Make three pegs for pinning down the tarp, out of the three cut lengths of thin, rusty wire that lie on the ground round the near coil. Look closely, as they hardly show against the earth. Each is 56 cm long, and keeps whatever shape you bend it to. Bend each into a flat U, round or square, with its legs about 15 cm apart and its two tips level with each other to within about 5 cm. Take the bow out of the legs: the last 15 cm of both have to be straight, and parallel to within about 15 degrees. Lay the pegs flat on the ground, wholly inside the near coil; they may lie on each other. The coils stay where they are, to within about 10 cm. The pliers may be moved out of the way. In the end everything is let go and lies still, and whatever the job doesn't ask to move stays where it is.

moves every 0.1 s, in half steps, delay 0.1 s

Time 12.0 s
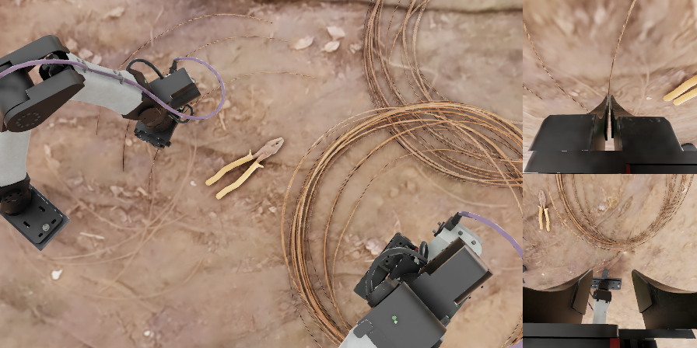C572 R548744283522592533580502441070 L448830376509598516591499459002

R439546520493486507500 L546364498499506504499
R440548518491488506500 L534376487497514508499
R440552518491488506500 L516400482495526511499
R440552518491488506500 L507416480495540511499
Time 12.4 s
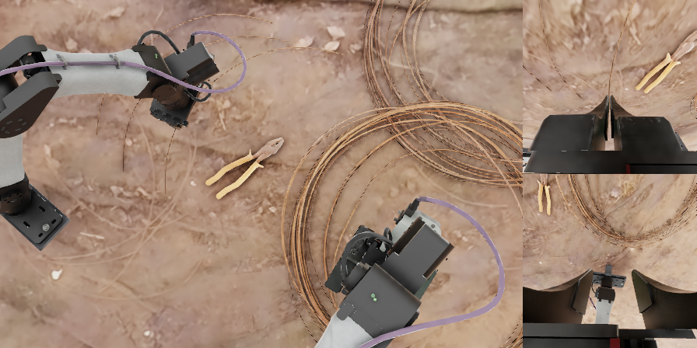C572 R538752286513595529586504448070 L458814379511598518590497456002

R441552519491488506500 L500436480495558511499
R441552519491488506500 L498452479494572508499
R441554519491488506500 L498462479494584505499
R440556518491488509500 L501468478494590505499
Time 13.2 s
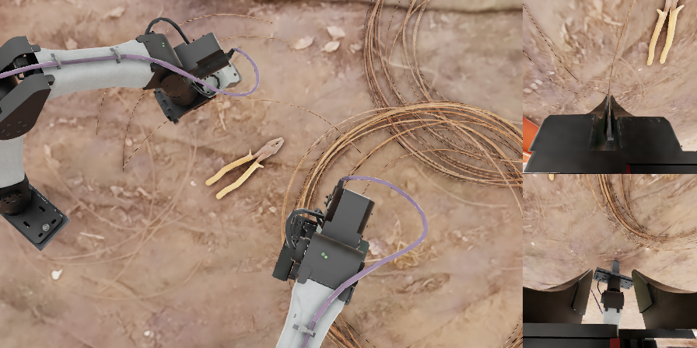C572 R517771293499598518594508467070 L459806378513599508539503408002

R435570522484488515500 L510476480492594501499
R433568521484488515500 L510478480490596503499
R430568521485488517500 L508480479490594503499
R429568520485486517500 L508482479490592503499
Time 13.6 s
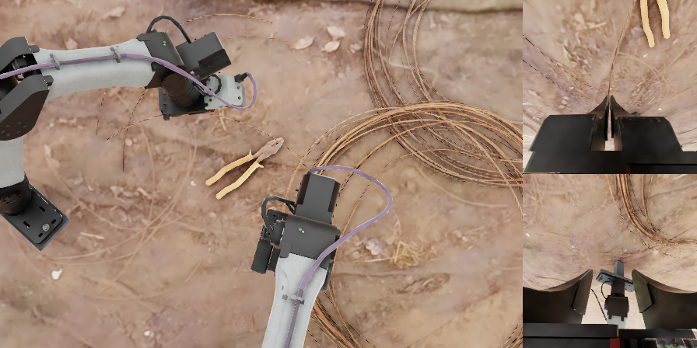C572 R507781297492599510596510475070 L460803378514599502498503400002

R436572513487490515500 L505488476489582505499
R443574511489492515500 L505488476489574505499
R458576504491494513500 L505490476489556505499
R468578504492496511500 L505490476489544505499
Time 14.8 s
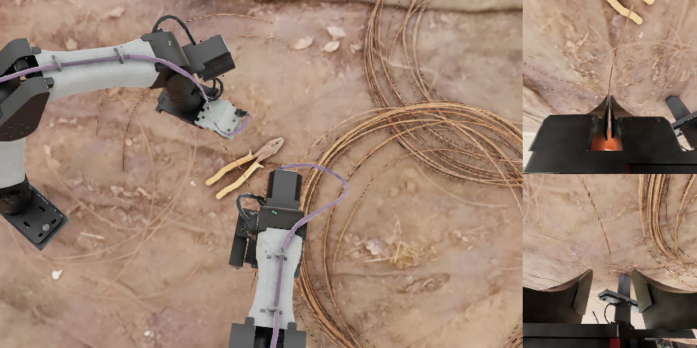C572 R498803302486599507597515482070 L461801377511599494453500412002

R487510481491500506500 L496500492
R487510481491500506500
R489508482491500506500
R491506486492500504500
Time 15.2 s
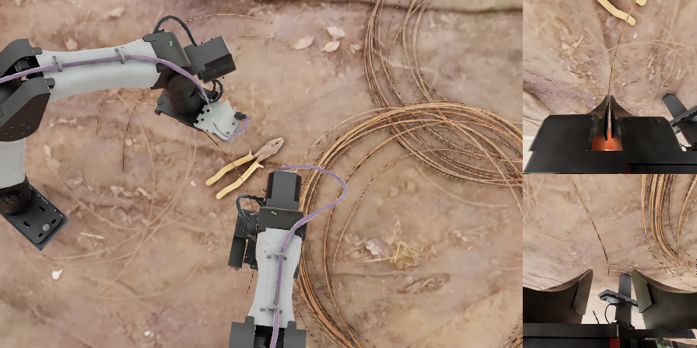C572 R497804302484599505597516482070 L460801375509599491452497412002

R495502489
R497500490
R500498490
R499498492
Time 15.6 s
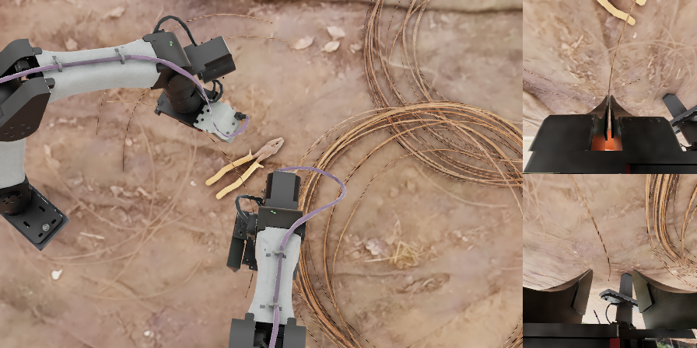C572 R497805301483598504597517481070 L460801375509599491452497412002

R500498493
R501500496
hold
hold
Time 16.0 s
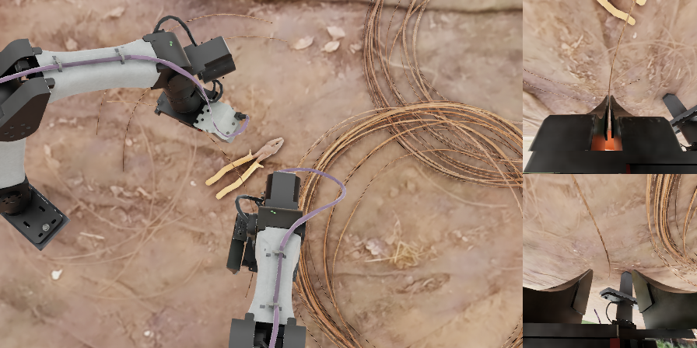C572 R497805300483599503597517481070 L460801375509599491452497412002

hold
R496510492500504500460
R491520486500508500460
R486526482501510498476
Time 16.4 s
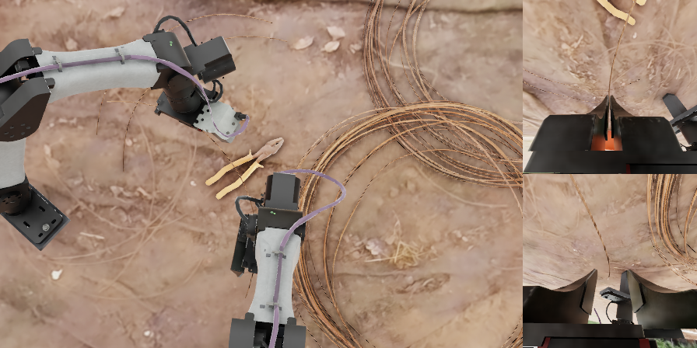C572 R496806297483598499596517479030 L460801375509599491452497412002

R484524495507512497500
R491512513511508498500
R498500526516506499500
R502492531517504497500
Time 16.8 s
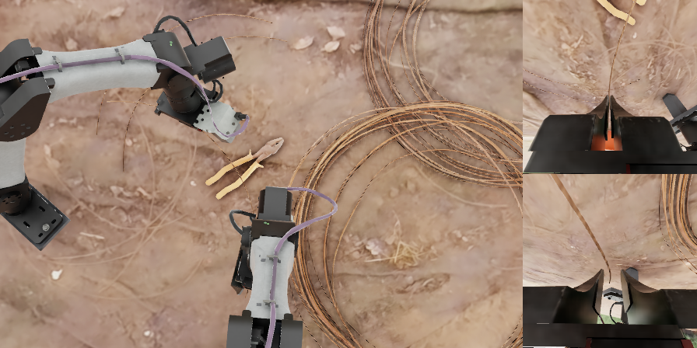C572 R493811293482598496596516475030 L460801375509599491452497412002

R504492528517502497500
R504492525514502498500
R504492522514502498500
R503490520511502498500
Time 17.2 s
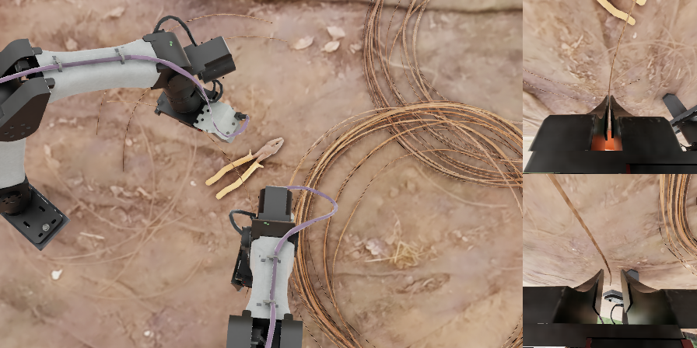C572 R493811294483598499595516475030 L460801375509599491452497412002

R504490515510500497500
R503494510
R502498504
hold
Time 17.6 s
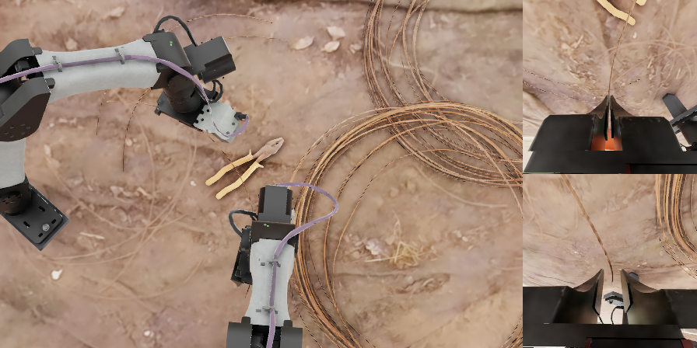C572 R494810296483599503595517475030 L460801375509599491452497412002

R502500501500500500470
R502500501500500500470
R502500501500500500486
hold
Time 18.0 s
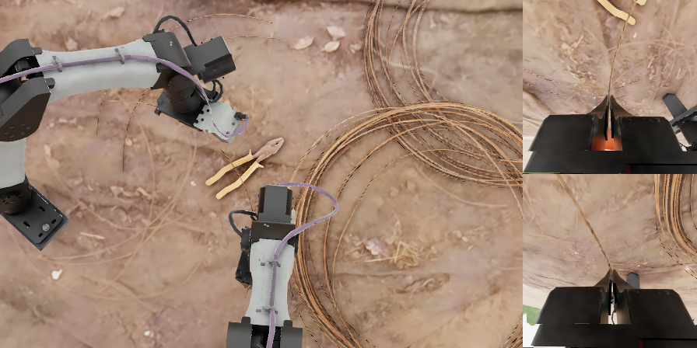C572 R494810296483599503595517474001 L460801375509599491452497412002

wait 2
L504500501500496500499
R499500502500496500499 L504500501501492498499
R494500501500492500499 L510500500501484498499
R490500500500490500499 L514500501500474500499
R484500501500486500499 L519500501501466498499
R479500502500482500499 L523500499500458497499
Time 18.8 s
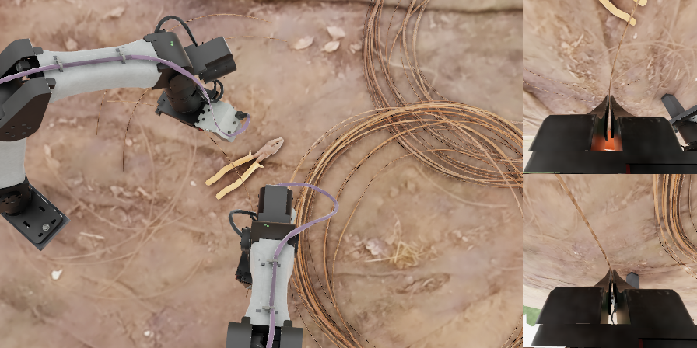C572 R494810296484599503595516474001 L460801375508599492455496411002

R473500503500480503499 L524500498500454497499
R470498503500478503499 L530500497501450496499
R471498506500478503499 L532500496501450496499
R471498509499478504499 L531500495502450494499
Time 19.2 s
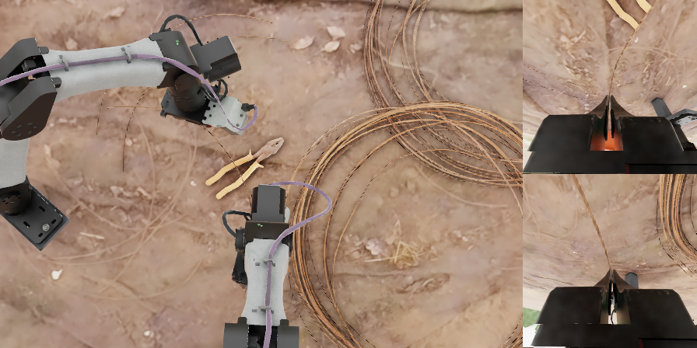C572 R492810296485599502597515479001 L462801375508599494471496404002

R474498508499480504499 L528500496500458493498
R477500508499482504499 L525502496500464493498
R480502508499484504499 L525502496500472493498
R483502507499486504499 L526502499500478493498
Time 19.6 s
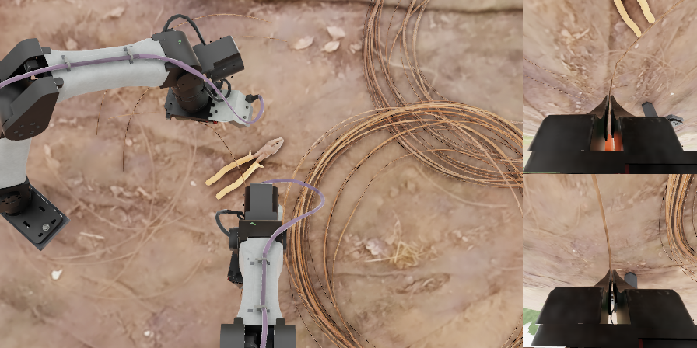C572 R491809296485599501597515482001 L462801375508600495483496402002

R484502508499486504499 L524502500500482493498
R484502508499486504499 L524502500500484493498
R483502507499486504499 L523502499500486493498
R484502505501490506499 L521502498500488493498
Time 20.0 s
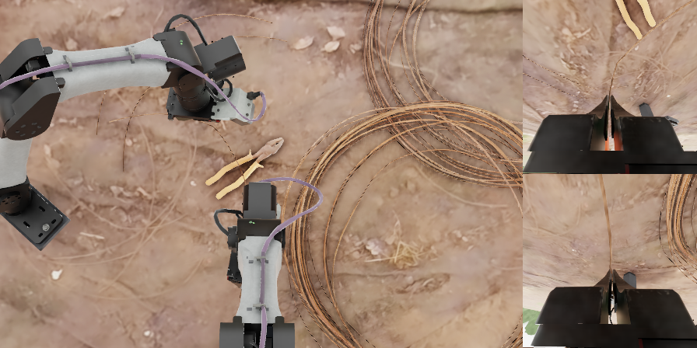C572 R490809297486599500598514485001 L463801375508600496487497401002

R489502505501494506499 L521500498500492493498
R492500504 L520498500499496492498
R492500504 L520498500499500492498
R492500504 L516498499499502492498
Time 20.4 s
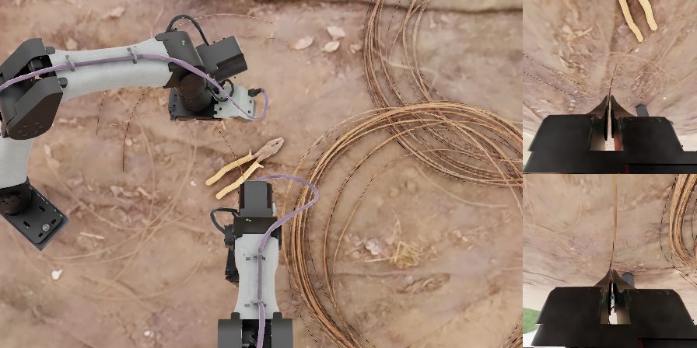C572 R490810297486599500598514488001 L463802375508600496492497400002

R492500501 L516498499500502493498
R492500501 L514498498499502494498
R493500503 L510498497
R494500501 L508498496
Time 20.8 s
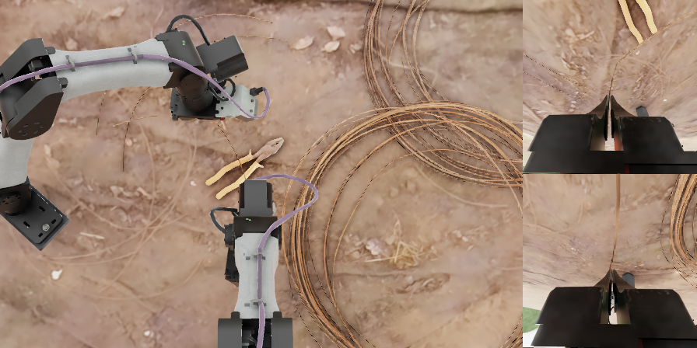C572 R489810297484599500598516488001 L465802375510599497491498400002

L504498495
L502498494
L499500494
L499500494
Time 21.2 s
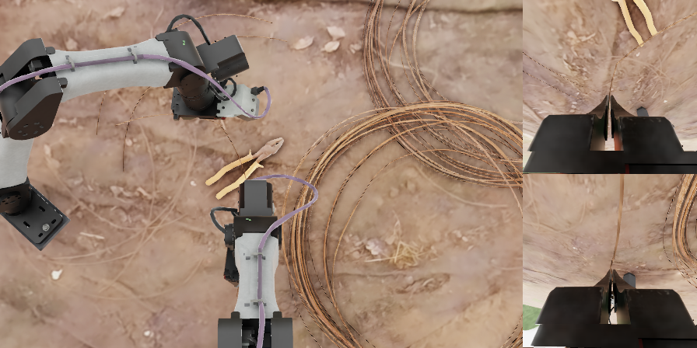C572 R488809297483599500598517488001 L465801375511599498491498400002

L499500494
L499500494
L499500494
L490502493496498499540
L483502493494494501540
R506502499 L450506494494486508540
R518502496499506492499 L406510503496476519515
R521502495497508490499 L362516503494464528509
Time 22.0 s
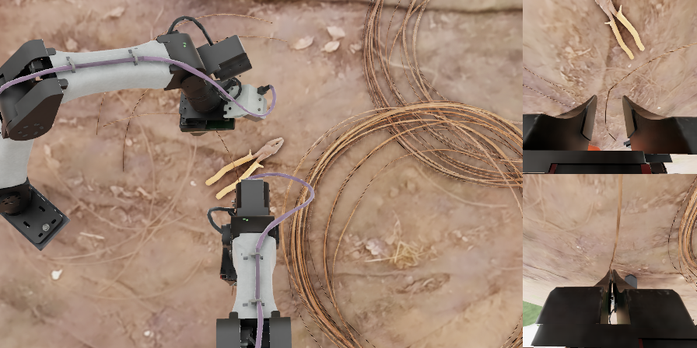C572 R486809298479598501597521491001 L470803371519598491495492401053

R518502496497506490499 L339510507493454530500
R518502496497506490499 L330508510492446529500
R515502496497506493499 L331508508490444530500
R511500495498504496499 L344510503492452529500
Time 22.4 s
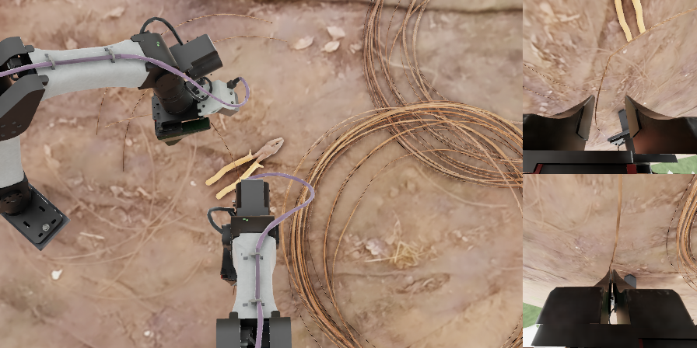C572 R487809298481598501598519491001 L455805370517598486515484403054

R506500495 L358510498492458529500
R504500495 L381508497494470528500
R501500496 L397504499497478525500
R499500494 L414502499500488524500
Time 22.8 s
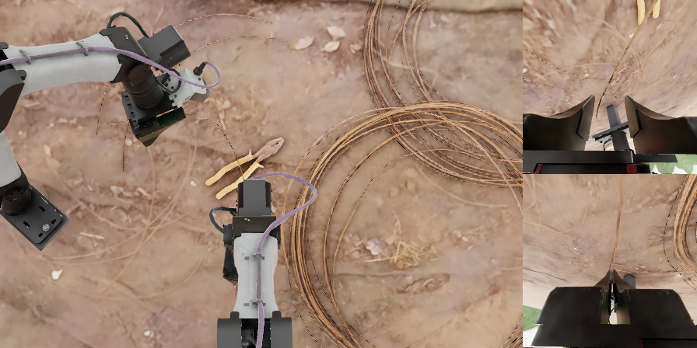C572 R488810298482598501598518490001 L443806370517597483535478409054

R499500494 L420502498501494526500
R499500494 L425502498502496524500
R499500494 L427502499502498524500
R499500494 L424502499502498524500
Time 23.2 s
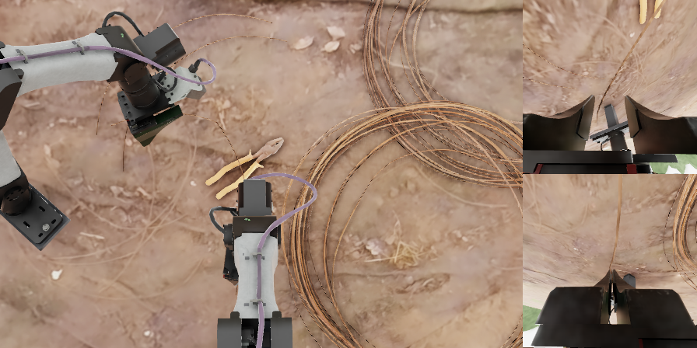C572 R488810298482598501598518489001 L442806370518597483538477410054

R499500494 L426500500504498525500
L433500501502498524500
L443500501504500522500
L452500498502502521500
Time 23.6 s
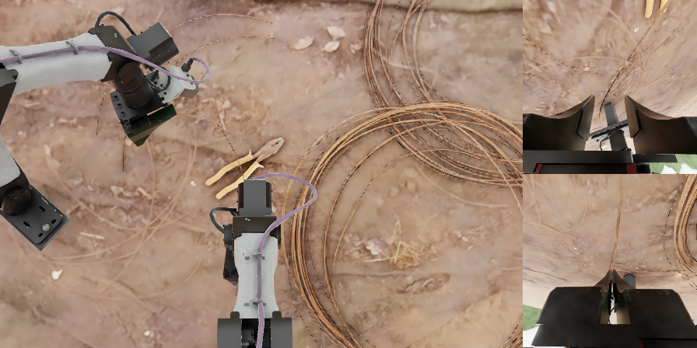C572 R488810297482598501598517489001 L438806370515598484541479411054

L464500496500504517500
L477498498500502510500
L488498499
L496500499
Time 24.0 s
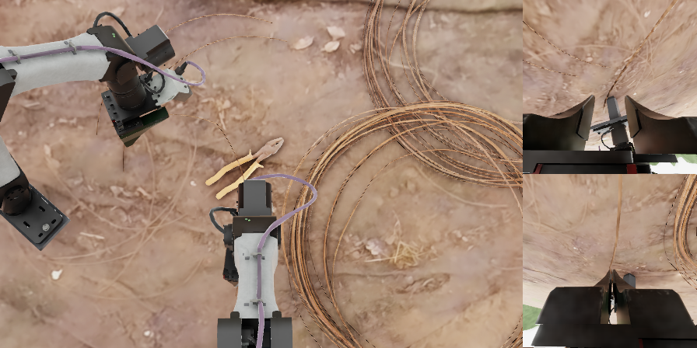C572 R488810297482598500598517489001 L433806370508598484541482411054

hold
hold
hold
hold
L503500500500500500460
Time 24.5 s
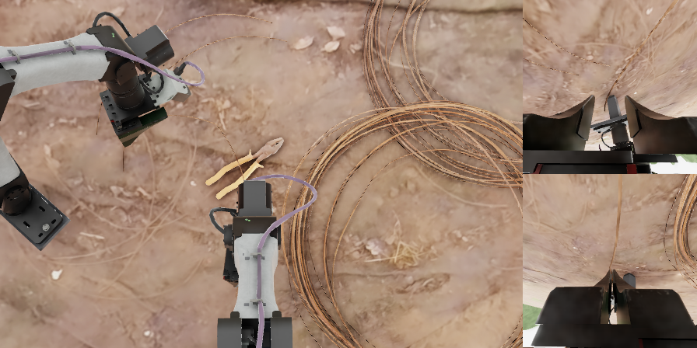C572 R488810297482598500598517489001 L432807370507598484541482411054

L503500500500500500460
L504500501500500500461
L503500500500500500484
R499498504 L507498497498500499495
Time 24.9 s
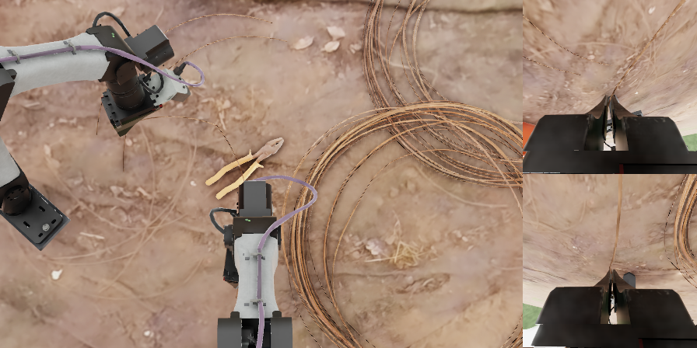C572 R488810296483598499598517489001 L432807370506599485540483410004

R498498506 L506500499
R498498506 L506500499
R498498506 L506500499
R496498509503504500499 L508500496500492500499
R492498514503508500499 L510500493500488500499
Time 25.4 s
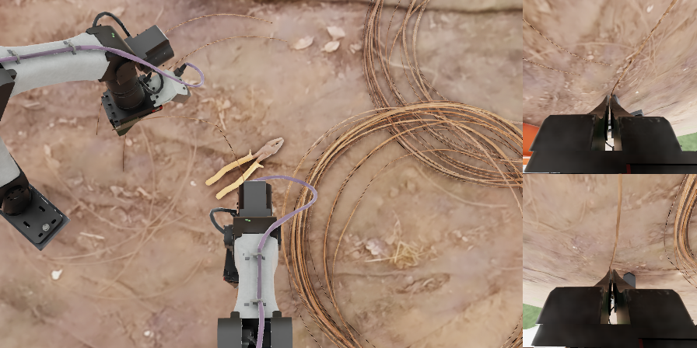C572 R488810296483598499598517489001 L432807370507598484539483410002

R485498524503516500499 L519500484500478500499
R477498535503524500499 L529500474501470498499
R470496548503532500499 L535502466501464498499
R465496559503536500499 L537502463501462496500
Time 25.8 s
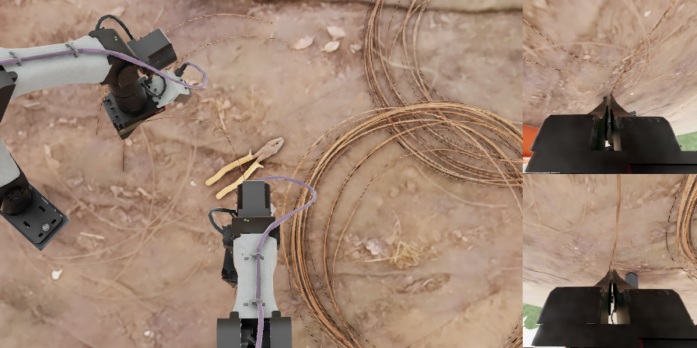C572 R487809297483599500597517484001 L434806368507599485547483413001

R463500565503538500499 L535504461500460497500
R463502565503538500499 L534506460498460499500
R463502565503538500499 L533506457498464499500
R462504566503538500499 L533506455498468499500
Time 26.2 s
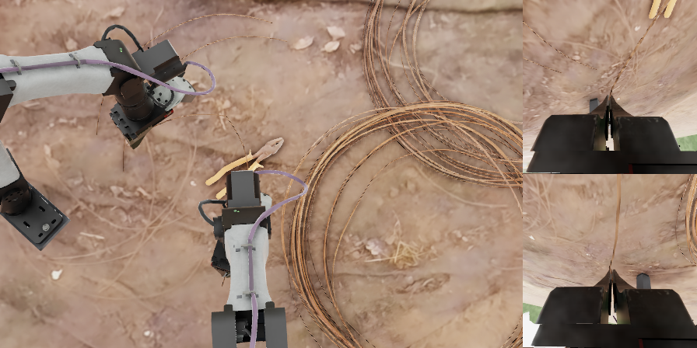C572 R482808303483599501594517469001 L440806362510599488563484424000

R465504569506542499499 L530506452498476499500
R468504571506544499499 L530504452500486497500
R473504572507544497499 L527504453498498496500
R477506572507544497499 L520504455498506496500
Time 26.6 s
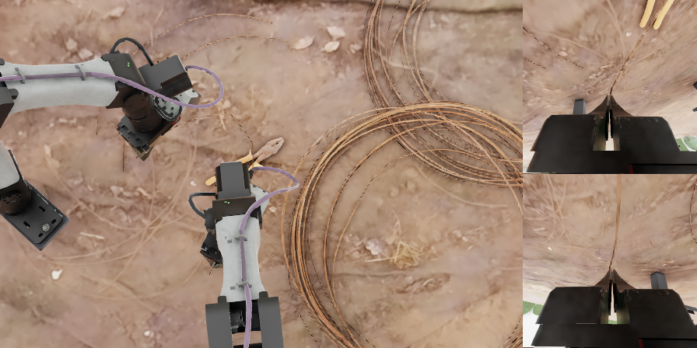C572 R477808307483599502588516455001 L444807357511599490573485434000

R482506569508538496499 L515504459498512496500
R486508564508534496499 L511504458497518498500
R486506564510530497499 L509504460495522496500
R486506567512528497499 L509504460495524496500
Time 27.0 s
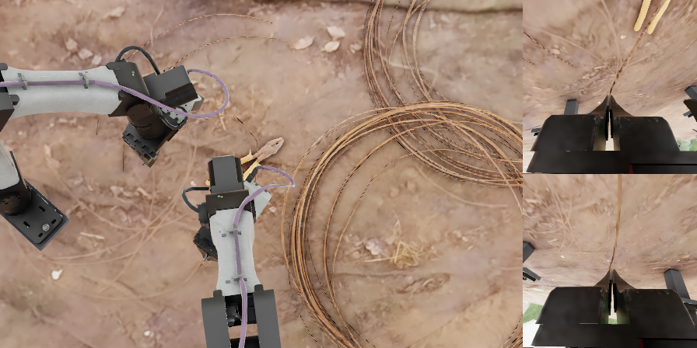C572 R475808309484599502581514443001 L446807354512599492576486436000

R488506568512526497499 L509504460495526496500
R488506568514524498499 L509504460495528496500
R489506569514522498499 L508504461494528498500
R491506563515518496499 L506504467492526497500
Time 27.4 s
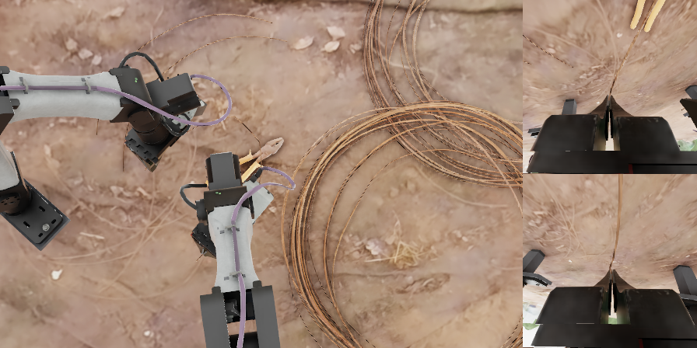C572 R474808311485599502575512435001 L448807352511599492575486435000

R493506561515512496499 L506504472492524497500
R495506558517508497499 L504504474492524497500
R496506556517506497499 L504504474492524497500
R496506556517506497499 L504504474492524497500
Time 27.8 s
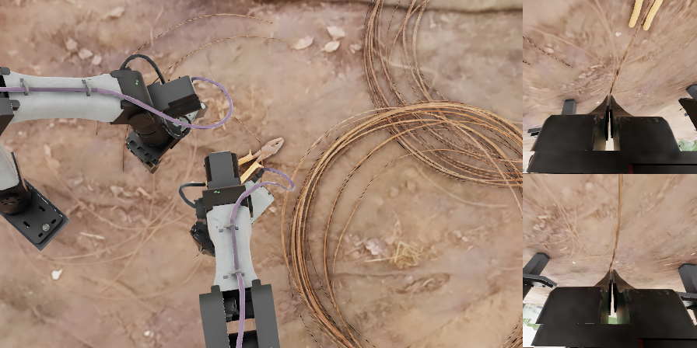C572 R473808312485599502573512433001 L448807352511599492574486435000

R496506556517506497499 L504504474492524497500
R497506552517504497499 L505502476492522497500
R497504545517502497499 L504502481492520497500
R497504538514500498499 L502502484492514497500
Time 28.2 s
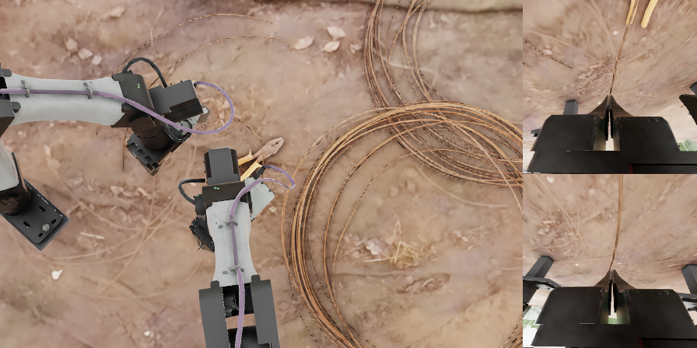C572 R473809315486599503571512430001 L448807350511599492570486430000

R498500533514498498499 L502500487494510498500
R500498527513498499499 L501498488493504500500
R499496519510498500499 L500498490494502501500
R498496513507498500499 L497500493
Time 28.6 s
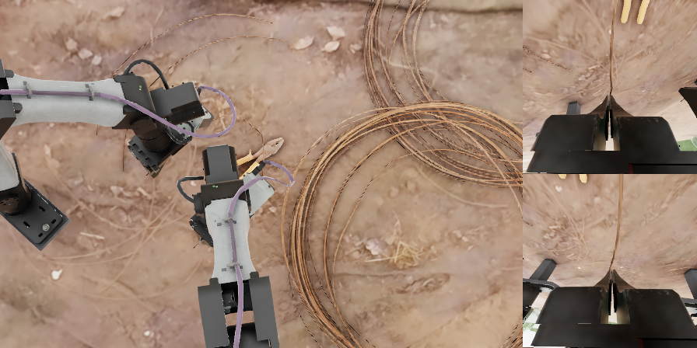C572 R473809318488599507571514431001 L449807349513599489566483427000

R499496509 L495500496
R498496503 L494502498
R499496502 L493502500
R499496502 L493502500
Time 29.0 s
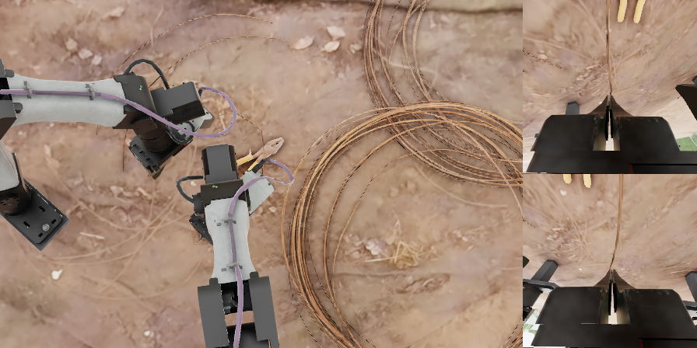C572 R473809319488599509571515431001 L449807349513598488566482427000

R499496502 L493502500
R499496502 L493502500
R500496500 L494502501
R498496499 L494502501
R498496499 L494502501500498503540
R498496499 L494502501500498503540
R499498487 L500502510504496501540
R505506456481500499499 L506502529511490495522
R504508446478500499499 L509502531511490495516
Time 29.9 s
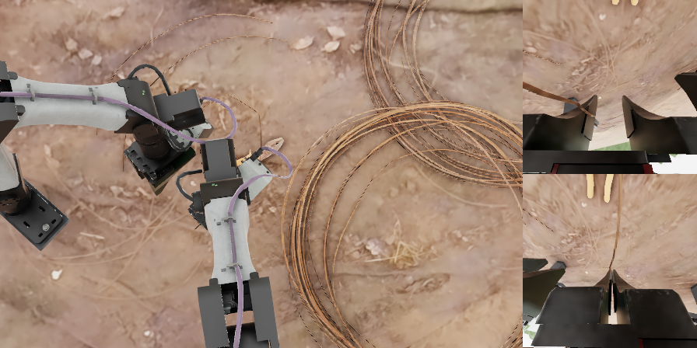C572 R473808326487597519571522434001 L447807344509598482564481426050

R504508446478500499499 L509502529511492495505
R504508451478500499499 L510502527511492495500
R504508454480500500499 L509502521509494494500
R502506460483500500499 L511500515508496496500
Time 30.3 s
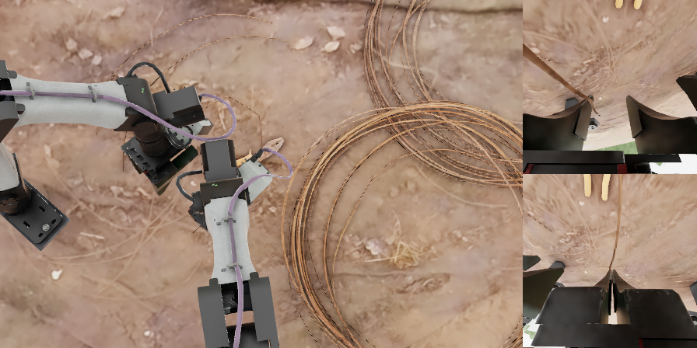C572 R473808323487598516571520433001 L448807346510598485565482427060

R502506470487500501499 L509494509505498496500
R500502480493500500499 L504486505
R499500492 L503470502
R497498498 L504452501
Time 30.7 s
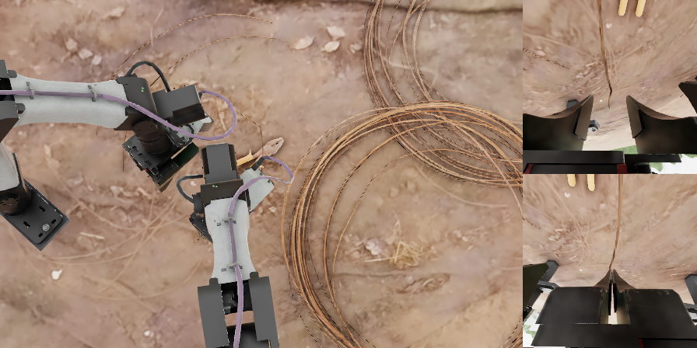C572 R473809319488599510572515432001 L448808348510599487566483427060

R510496500 L502434511501498498500
R520496500 L496420522501494498500
R546496491 L482428546502490504500
R574496487 L467444563501488508500
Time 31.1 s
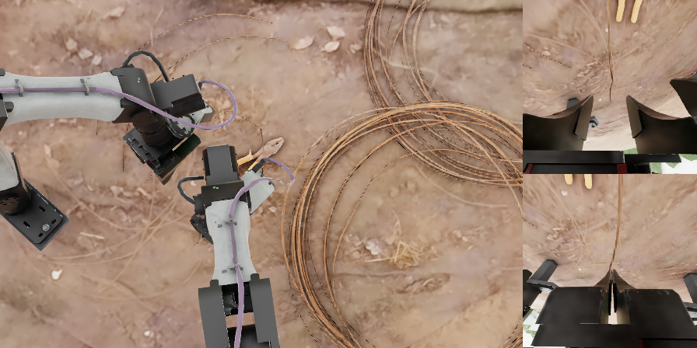C572 R475809318488599510571515432001 L450800352514598489569482430060

R608496477 L456478584503484512500
R629496472 L452504601505484514500
R641496466502494501499 L451538608504484515500
R644496461502490501499 L457564610504486515500
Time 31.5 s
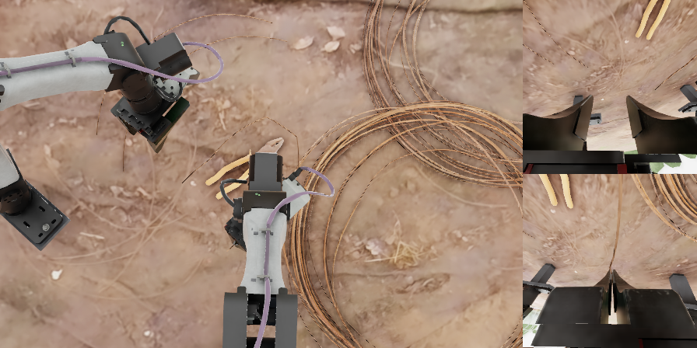C572 R492808315488599510568516429001 L444798366512599493578486439060

R644498459502488501499 L464584607503488512500
R643498456502486501499 L475592613507488507500
R642496457502484501499 L479594614510488507500
R644496461502484501499 L483596616511488505500
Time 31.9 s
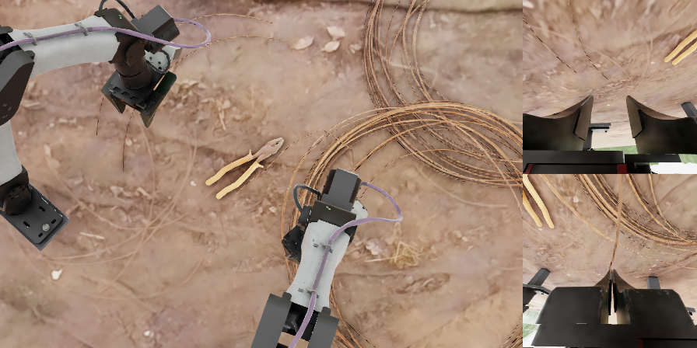C572 R517808308488599511566516427001 L436812382503600493586494450060

R647496468502484501499 L491580607513490502500
R647506468499484502499 L497568596512494501500
R644514461495484504499 L502546573510498500500
R643514460495484506499 L503534554508500499500
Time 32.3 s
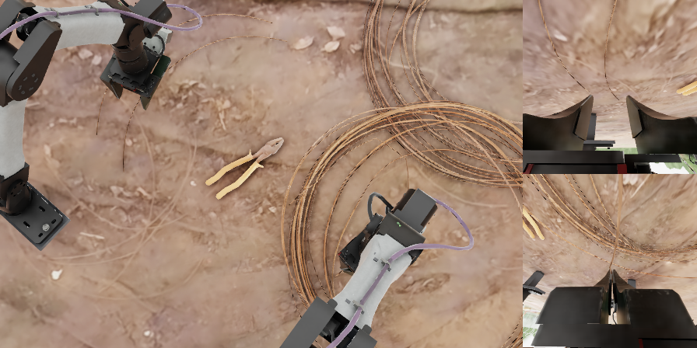C572 R542805302490599513567516428001 L432825397500600497591499458060

R631524462495486506499 L503520530
R621534462495486506499 L504510518
R593558467495488506499 L506508512
R577576472495488506499 L504506508499506502500
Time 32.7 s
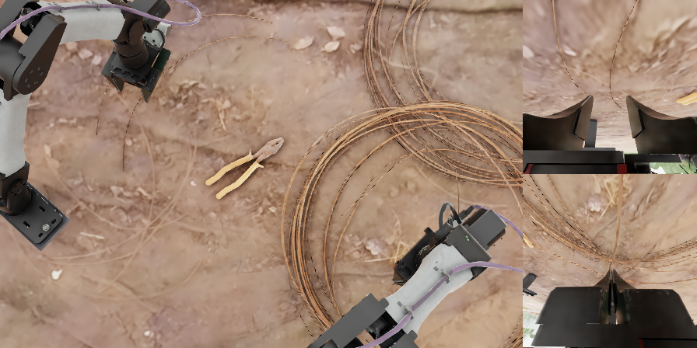C572 R565806297490599513569516429001 L432828401501600500592499460060

R558600478495490506499 L504506508499506502500
R552616486498492506499 L503506507499506502500
R550626492499494502499 L500506503
R554628497
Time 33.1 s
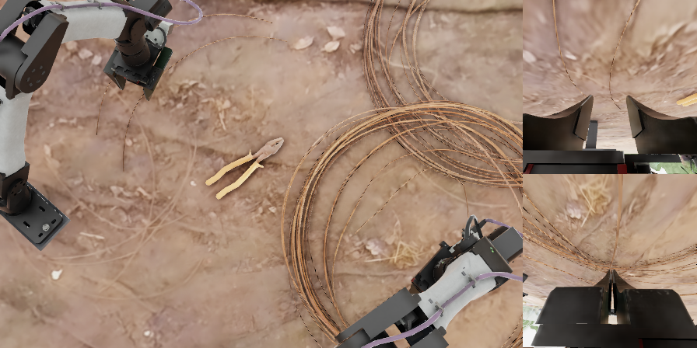C572 R573821292484598509570517431001 L432828402501600500591499458060

R553614502504496495499
R554602504505498494499
R545578506506498492499 L498498496
R538564505505498494499 L498500496
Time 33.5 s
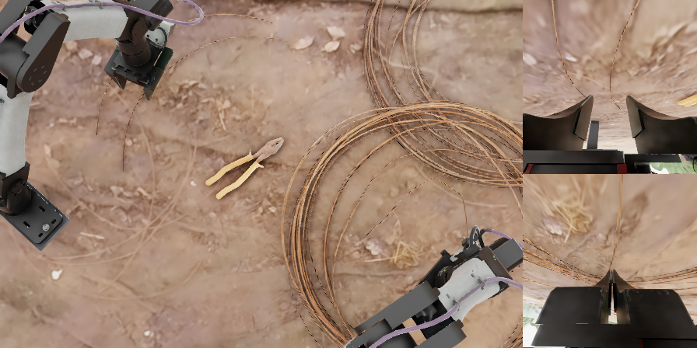C572 R577833291484598509570518431001 L432829403501600500590499457060

R526546504504498495499 L498500496
R522540504 L498500496
R516536502 L498500496
R514534501 L498500496
